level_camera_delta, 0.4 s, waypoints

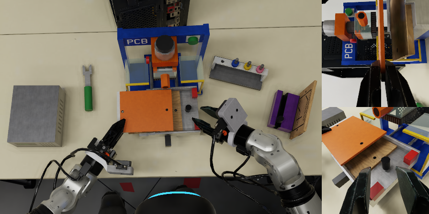R 92 827 222, -76 38 52, 61 15 78, 31. L -90 840 205, 56 -2 83, 0 100 2, 4. Camera 938, 0 96 28, 100 0 0

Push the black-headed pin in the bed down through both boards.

R499512503511508491501 L496505504499499501496
